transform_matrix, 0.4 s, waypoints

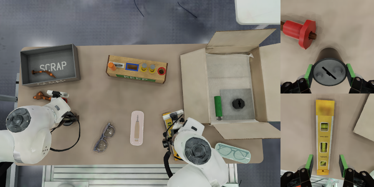R 345 -152 68, 0 -1 -100, 28 -96 1, 58. L 423 347 49, 0 0 -100, 1 -100 0, 71. Camera 445 -2 904, 11 1 -99, 1 -100 -1
right matrix: 0.959 0.283 0.001 0.345 0.283 -0.959 -0.006 -0.152 -0.001 0.006 -1.000 0.068; gripper: 0.058
left matrix: 1.000 0.010 0.002 0.423 0.010 -1.000 -0.001 0.347 0.002 0.001 -1.000 0.049; gripper: 0.071

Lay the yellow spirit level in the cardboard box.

right matrix: 0.964 0.267 0.001 0.345 0.267 -0.964 -0.005 -0.146 0.000 0.005 -1.000 0.060
left matrix: 1.000 0.009 0.002 0.423 0.009 -1.000 0.000 0.347 0.002 0.000 -1.000 0.049; gripper: 0.031
